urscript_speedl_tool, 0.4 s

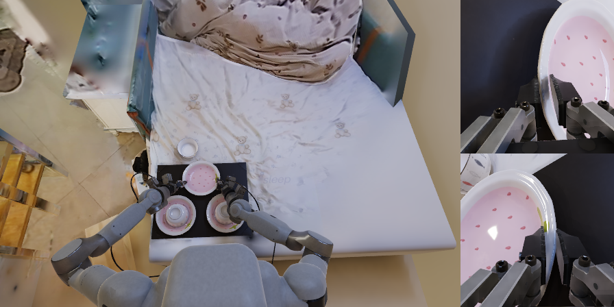R -47 1331 470, -36 64 68, 83 55 -7, 13. L -227 1324 448, 37 78 50, 79 -55 28, 11. Camera 1367, 1 90 43, 100 -1 0

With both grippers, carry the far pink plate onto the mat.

speedl(in_tool([-0.008, 0.003, 0.004, 0.00, 0.00, 0.00]), a=5) # right
rq_move(255) # right
speedl(in_tool([-0.003, -0.007, 0.005, 0.00, 0.00, 0.00]), a=5) # left
rq_move(255) # left
